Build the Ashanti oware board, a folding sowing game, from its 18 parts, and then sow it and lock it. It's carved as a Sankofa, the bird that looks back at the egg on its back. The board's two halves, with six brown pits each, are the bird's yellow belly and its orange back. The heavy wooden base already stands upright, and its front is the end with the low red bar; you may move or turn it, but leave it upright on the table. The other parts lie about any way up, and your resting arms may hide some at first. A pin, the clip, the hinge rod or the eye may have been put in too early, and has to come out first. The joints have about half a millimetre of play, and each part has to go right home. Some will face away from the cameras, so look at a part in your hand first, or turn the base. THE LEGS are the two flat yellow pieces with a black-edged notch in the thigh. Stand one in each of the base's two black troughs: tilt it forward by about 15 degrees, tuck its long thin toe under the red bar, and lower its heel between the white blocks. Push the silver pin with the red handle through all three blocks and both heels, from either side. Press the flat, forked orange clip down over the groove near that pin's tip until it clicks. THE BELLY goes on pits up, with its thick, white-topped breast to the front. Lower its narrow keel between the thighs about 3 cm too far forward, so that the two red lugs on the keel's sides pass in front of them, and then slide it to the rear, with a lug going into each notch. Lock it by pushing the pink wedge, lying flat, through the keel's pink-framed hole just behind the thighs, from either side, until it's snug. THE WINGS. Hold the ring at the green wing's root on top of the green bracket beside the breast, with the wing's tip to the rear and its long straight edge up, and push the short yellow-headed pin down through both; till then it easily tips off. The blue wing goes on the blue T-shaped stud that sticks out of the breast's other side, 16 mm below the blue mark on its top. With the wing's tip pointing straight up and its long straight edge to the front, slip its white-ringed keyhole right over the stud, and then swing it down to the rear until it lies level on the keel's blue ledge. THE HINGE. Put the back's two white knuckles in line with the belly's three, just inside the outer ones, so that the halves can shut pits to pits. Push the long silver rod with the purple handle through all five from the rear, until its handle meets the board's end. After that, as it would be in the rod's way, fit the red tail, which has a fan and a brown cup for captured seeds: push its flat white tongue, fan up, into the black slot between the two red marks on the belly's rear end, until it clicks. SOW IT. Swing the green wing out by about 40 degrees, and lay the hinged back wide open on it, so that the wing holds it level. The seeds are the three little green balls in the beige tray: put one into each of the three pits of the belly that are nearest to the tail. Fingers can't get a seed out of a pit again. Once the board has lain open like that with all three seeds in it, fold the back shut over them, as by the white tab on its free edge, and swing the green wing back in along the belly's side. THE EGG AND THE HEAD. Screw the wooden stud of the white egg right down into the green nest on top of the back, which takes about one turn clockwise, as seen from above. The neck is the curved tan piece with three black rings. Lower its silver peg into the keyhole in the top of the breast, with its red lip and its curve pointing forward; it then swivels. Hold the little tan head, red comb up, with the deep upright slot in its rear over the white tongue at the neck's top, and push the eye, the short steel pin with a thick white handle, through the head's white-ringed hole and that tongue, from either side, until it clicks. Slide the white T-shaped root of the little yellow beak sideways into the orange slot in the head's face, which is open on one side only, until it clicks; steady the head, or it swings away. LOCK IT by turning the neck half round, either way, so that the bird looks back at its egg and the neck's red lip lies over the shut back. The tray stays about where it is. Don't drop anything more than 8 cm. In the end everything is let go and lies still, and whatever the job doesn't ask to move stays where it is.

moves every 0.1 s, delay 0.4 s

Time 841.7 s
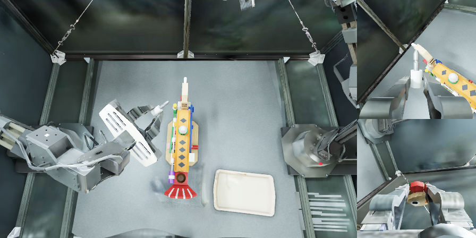C571 R505577346409541506462412527024 L487622299537560571562541433015

R494515504493501498490 L503511511508501506490
R494515506495501498490 L502509509507500505490
R493516506496500498490 L502508507505500504490
R493516507497500497490 L502507505504500504490
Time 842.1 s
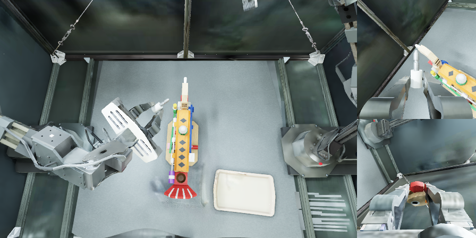C571 R506576345409540505464413534024 L487624301536557574559547435015

R492517507498500497490 L502507504504500504490
R492516506499500497490 L502507504504500504490
R493515507 L502507504503499504490
R494513506 L502506504503499503490
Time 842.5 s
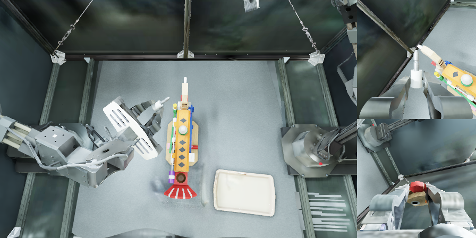C571 R506576344408540504464414537024 L487625303536555575558550436015

R496509503 L502505501
R498505502 L502503500
L501502499
L500501500
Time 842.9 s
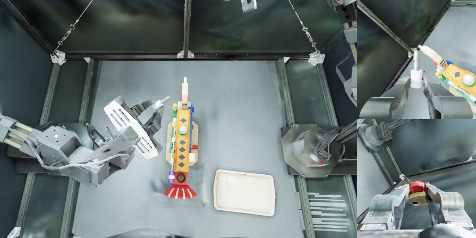C571 R505579346409542504463415538024 L487625304535554577557552437015

hold
hold
hold
hold
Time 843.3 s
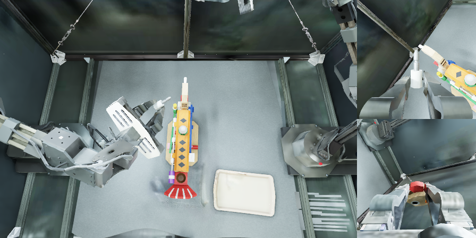C571 R504580346409542504463416538024 L488626304534554577557553438015

R502498498492502501490 L500506509506502504490
R504497495484503502490 L500513519512504509490
R506496494479505502490 L500516525516505513490
R508495494478505502490 L500518527517504514490
R509494493479505502490 L500519526517505514490
R509496493479505501490 L500520526516505515490
R507498494478505501490 L500521526516505516490
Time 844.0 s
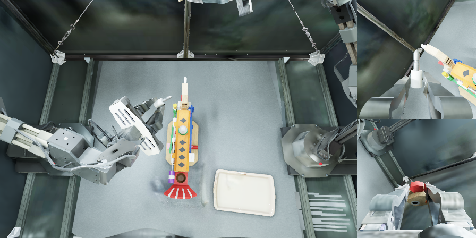C571 R504581345409542500465424555024 L487630310532547583547568444015

R506499494478505500490 L500522526515505516490
R505501495478505500490 L500522524513506516490
R505503496478504500490 L500521524512505515490
R504505497478504499490 L500520522511505514490
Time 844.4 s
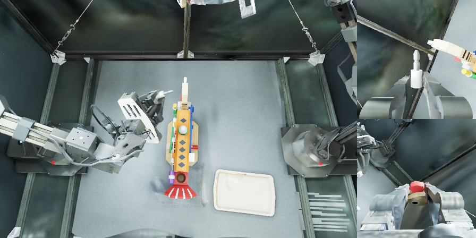C571 R505582345409541496469439573024 L487637318529537588532583455015

R504507498478504499490 L501519521509504513490
R503510498478504498490 L502516521507503511490
R501511499478505498490 L502515521506503509490
R501512499478505498490 L503511518504502506490
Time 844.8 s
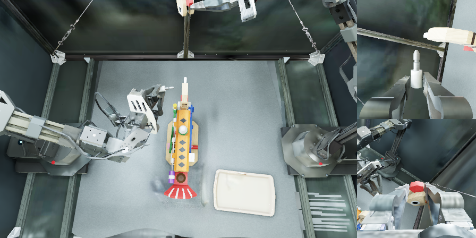C571 R506585344409540490473461588024 L487644326529529591513593466015

R501514500478504498490 L503508516502501504490
R501516501478504497490 L502503509
R500519503477505497490 L501501504
R498525503477505496490
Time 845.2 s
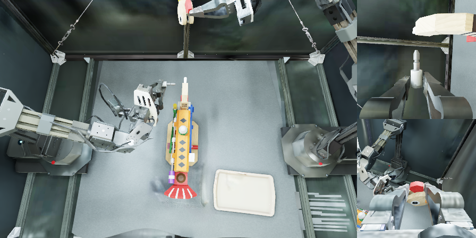C571 R505591345410541485477487596024 L488649333529526592502596472015

R497529504476505496490
R497533506476505495490
R497536506476505495490
R499538507478505495490
